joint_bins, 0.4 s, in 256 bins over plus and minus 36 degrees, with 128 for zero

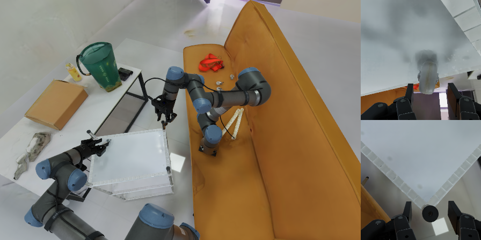R joints -54 -56 -110 -84 105 -35, 301 -248 405, 13 41 -90, 95 -30 0, 48. L joints -98 -110 -76 -86 40 -88, 577 -35 352, -12 -76 -64, 99 -16 0, 45. Camera 36 181 1231, 18 -49 -85, -94 -34 0

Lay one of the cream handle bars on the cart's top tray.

128 125 140 119 128 128 140 128 129 137 118 128 128 129
